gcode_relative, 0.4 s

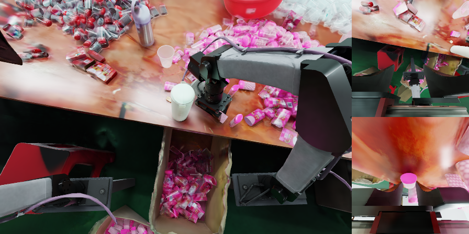R 251 -178 15, -14 -16 -98, 75 -67 0, 36. L 276 356 310, 48 -2 -88, -3 -100 1, 87. Camera 52 1 558, 34 -2 -94, -3 -100 1

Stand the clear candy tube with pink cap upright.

T1 G91 G1 X1.6 Y-3.5 Z24.9 A5.9 B-4.4 C-7.8 S25.2
